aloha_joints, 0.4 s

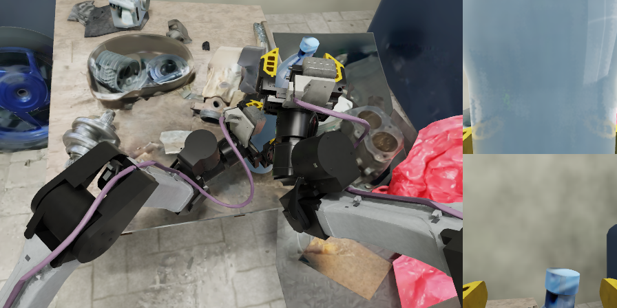R joints 35 93 44 79 40 -21, 400 -156 344, 92 -13 37, -16 -99 3, 72. L joints -44 143 81 74 16 -4, 424 -157 155, 50 -84 21, -86 -50 1, 77. Camera -2 8 700, 53 -11 -84, -6 -99 9
[-0.763, 2.488, 1.419, 1.285, 0.272, -0.071, 0.81, 0.613, 1.627, 0.761, 1.370, 0.693, -0.375, 0.77]

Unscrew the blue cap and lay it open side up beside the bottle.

[-0.764, 2.548, 1.474, 1.397, 0.264, -0.093, 0.70, 0.564, 1.664, 0.832, 1.329, 0.634, -0.332, 0.76]
